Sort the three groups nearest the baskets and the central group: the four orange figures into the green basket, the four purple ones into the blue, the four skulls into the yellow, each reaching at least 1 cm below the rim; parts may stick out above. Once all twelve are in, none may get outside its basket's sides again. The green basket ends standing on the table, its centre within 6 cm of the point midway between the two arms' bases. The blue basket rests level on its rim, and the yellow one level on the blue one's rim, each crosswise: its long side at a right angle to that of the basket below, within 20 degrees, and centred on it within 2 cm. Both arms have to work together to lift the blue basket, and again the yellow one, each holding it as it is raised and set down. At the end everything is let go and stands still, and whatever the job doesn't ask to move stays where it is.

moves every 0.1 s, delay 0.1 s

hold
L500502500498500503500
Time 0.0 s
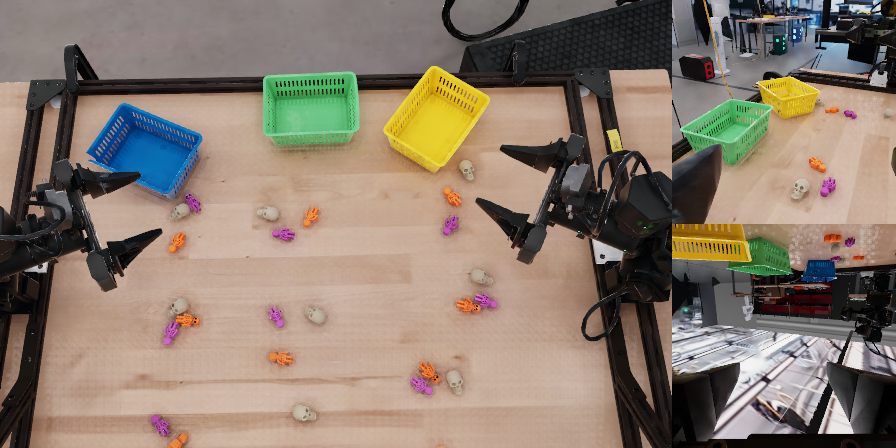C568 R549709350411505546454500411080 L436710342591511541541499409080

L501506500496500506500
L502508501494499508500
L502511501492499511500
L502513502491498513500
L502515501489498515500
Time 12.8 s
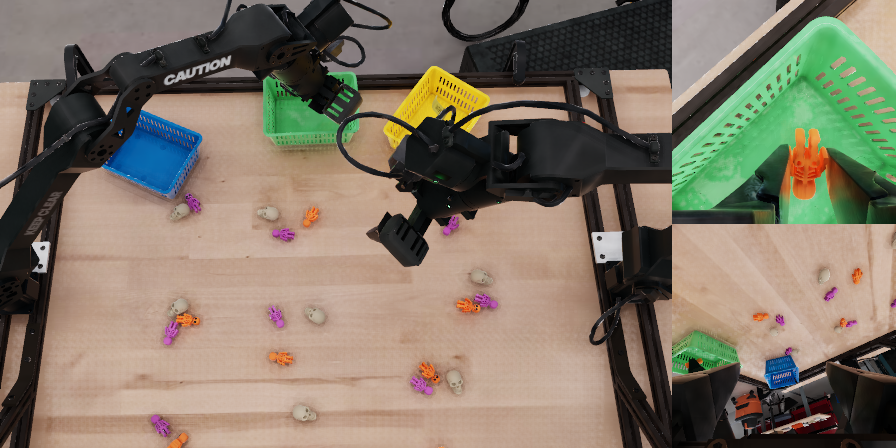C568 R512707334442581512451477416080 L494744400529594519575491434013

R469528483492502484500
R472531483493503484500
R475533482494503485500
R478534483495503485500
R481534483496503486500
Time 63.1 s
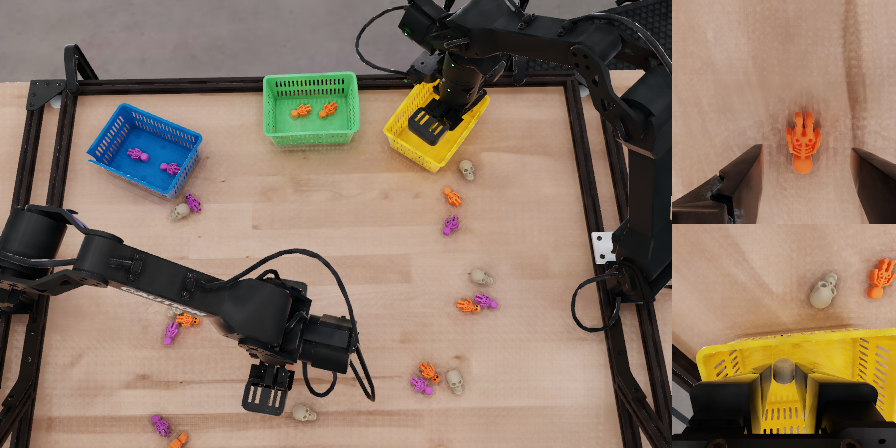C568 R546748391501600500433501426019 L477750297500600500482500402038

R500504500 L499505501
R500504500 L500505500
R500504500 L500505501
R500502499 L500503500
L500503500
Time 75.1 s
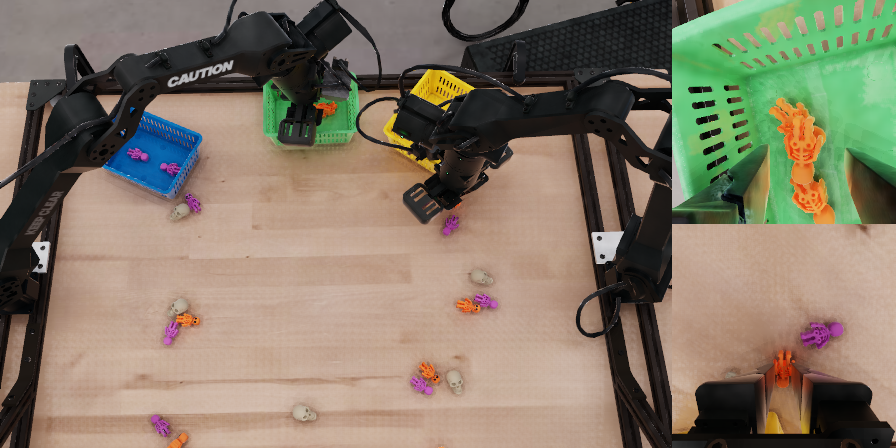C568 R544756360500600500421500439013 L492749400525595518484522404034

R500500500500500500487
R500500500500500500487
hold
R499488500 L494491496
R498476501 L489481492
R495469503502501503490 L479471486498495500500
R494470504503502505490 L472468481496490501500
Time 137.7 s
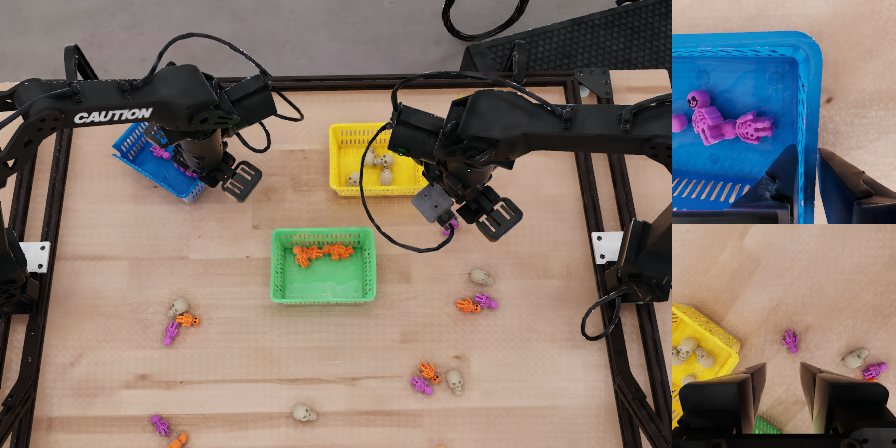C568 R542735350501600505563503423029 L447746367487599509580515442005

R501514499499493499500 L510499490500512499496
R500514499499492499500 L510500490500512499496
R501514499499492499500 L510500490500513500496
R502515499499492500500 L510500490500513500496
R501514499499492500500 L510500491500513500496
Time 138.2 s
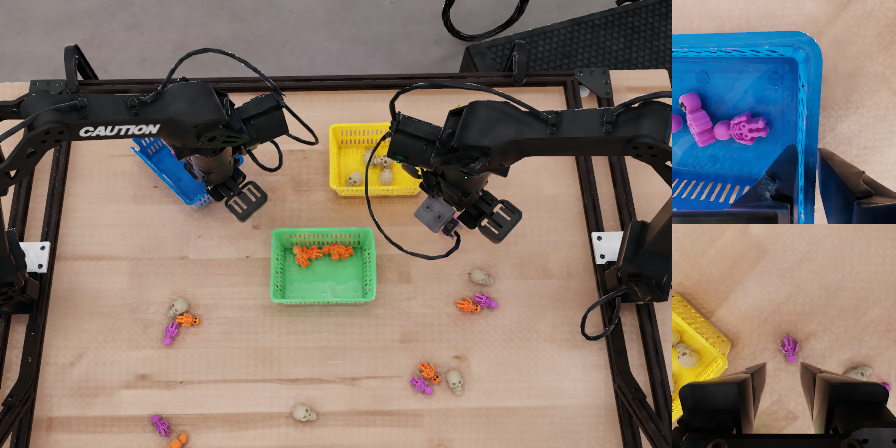C568 R543742350502600503573501431029 L452746363490599511566515427005

R501515499498492500500 L509500490500514500496
R502514500499492500500 L510500490500514500496
R502513499499493500500 L509500491500513500496
R502509499499495499500 L506500494499509500496
R501504500 L505500495500509500496
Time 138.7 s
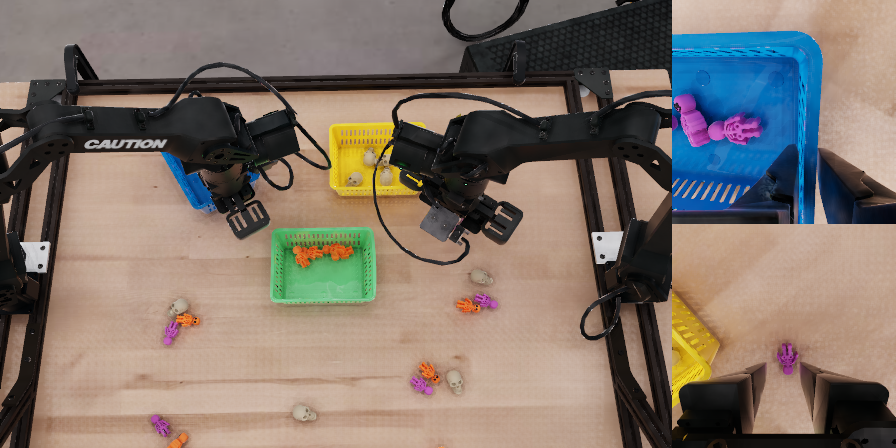C568 R543749350501600501581500441029 L457745359492599513548515414005

L506500494500510500496
L506501493500510501496
L506501494500510500496
L506501495500509500496
L505500495500509500496
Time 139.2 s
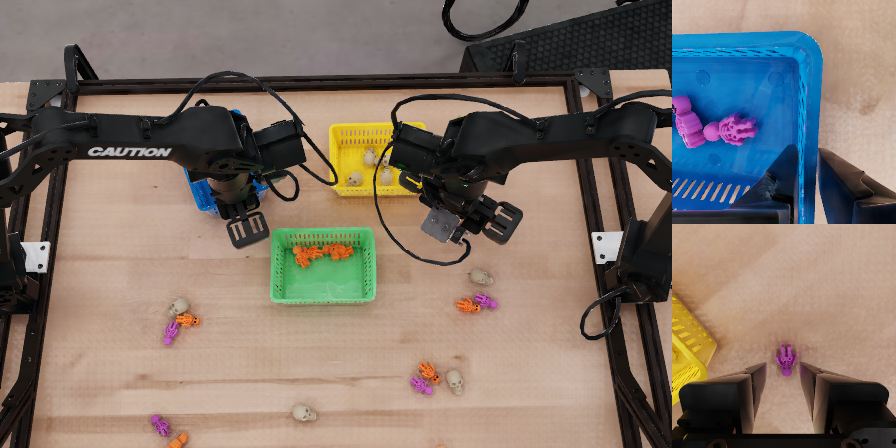C568 R544749350502600500582499442029 L460746356494599514534515407005

L504500496499508500496
L504500496499508500496
L505500496500507500496
L505501495500507500496
L504501496500507500496
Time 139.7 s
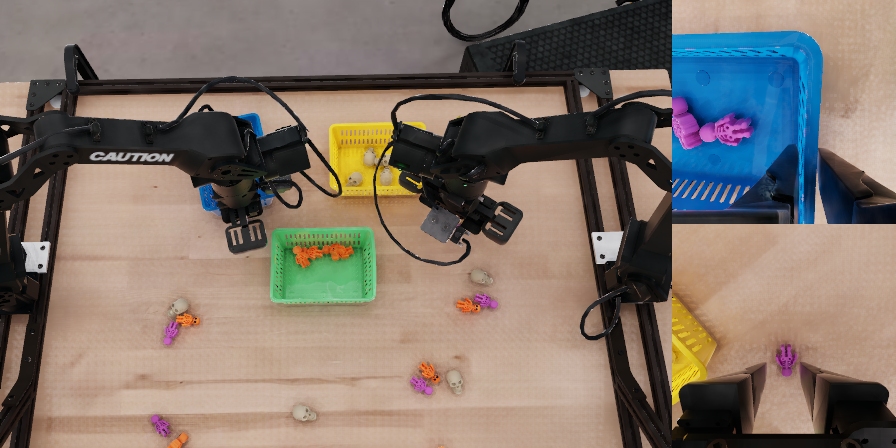C568 R544749349502600500582499442029 L462745354496599515521515403005

L503501497500507500496
L502500497500506500496
L503500497500506501496
L503500497499506501496
L504500497499507500496
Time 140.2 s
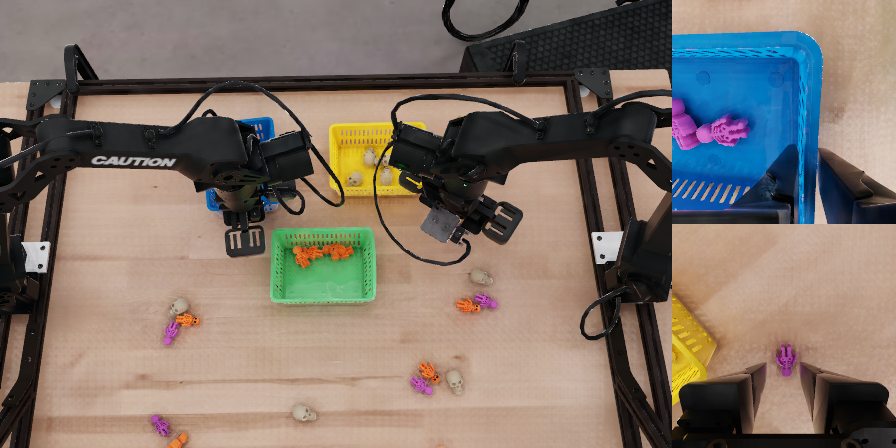C568 R544749350502600500582499442029 L464745353498599515511515402005

L504501497500508500496
L504501496500508500496
L503500497500505500496
hold
hold
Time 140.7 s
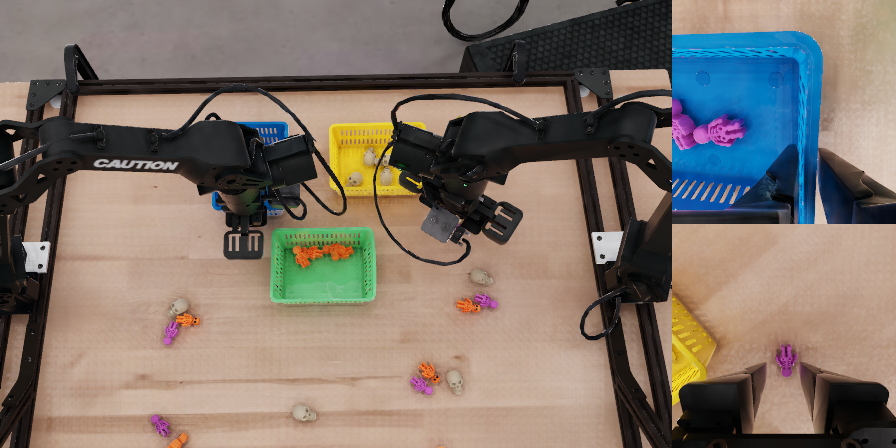C568 R544749350502600500582499442029 L466745352500599515500515401005

hold
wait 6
R500504499
R500508500
R500506500
R500505500
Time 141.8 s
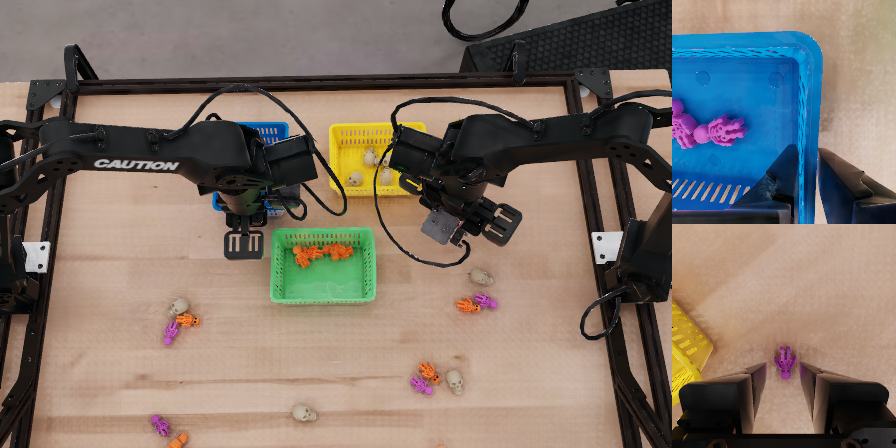C568 R544751349502600500582499442029 L466746352500599515500515401005

R500506500
R500506500
R500503501
R500503500
R499504500
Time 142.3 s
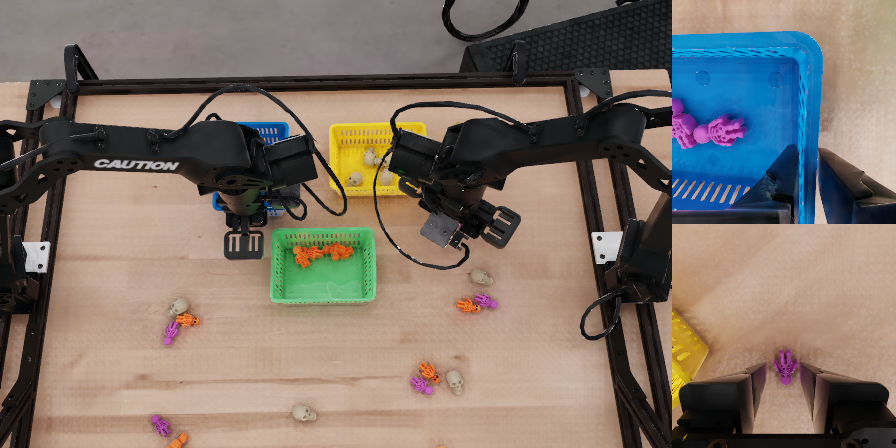C568 R544753349502600500582499442029 L466746352500599515500515401005

R500505501
R500504501
R500502500
hold
hold
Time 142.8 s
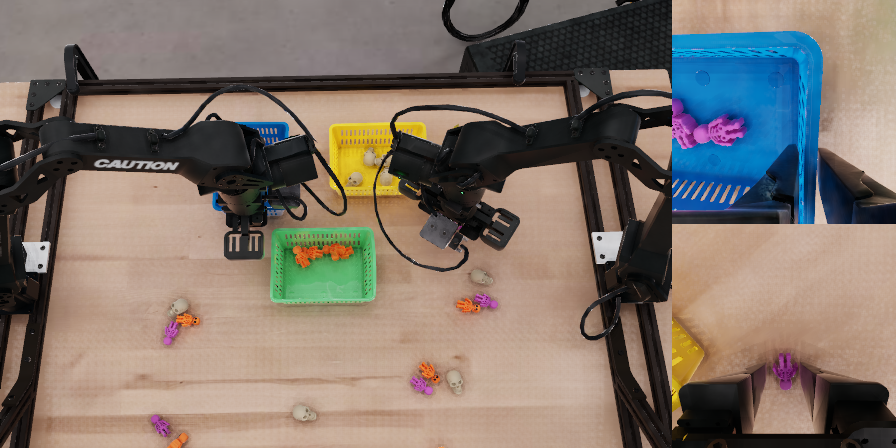C568 R544755349502600500582499442029 L466746352500599515500515401005

hold
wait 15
R500500500500500500470 L499501500500500500526
R499500500500500500470 L499500500500500500526
R500500500500500500482 L500500500499500500520
R499500500500500501484 L501498501
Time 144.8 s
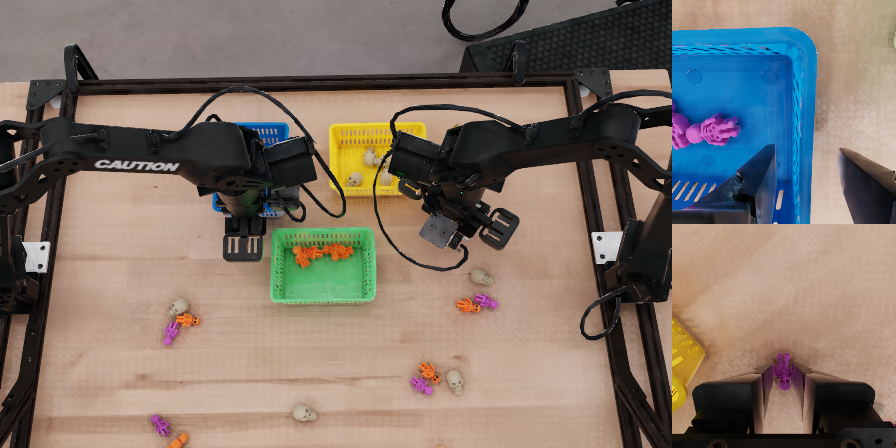C568 R544755349502600500582499442016 L465746351499599514500514401027

R501501500500500500484 L500500501
R500500500500500500484 L500500501
hold
R497488501 L494490500
R495477502 L487481499
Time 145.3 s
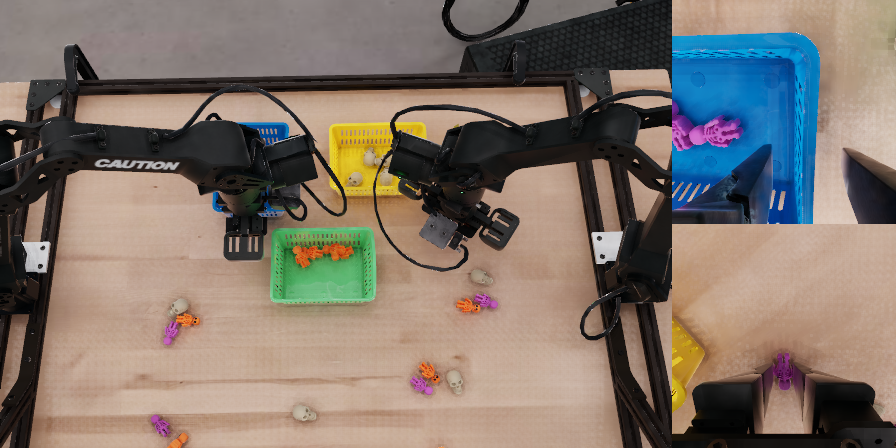C568 R543755349501600500582499442016 L465745352500599514500514401029

R484465505501506504490 L478474499
R477461507501512507490 L472472499
R470460509501515509490 L466472499
R468462510500515509490 L464472499500500501500
R466465511500514509490 L462472498
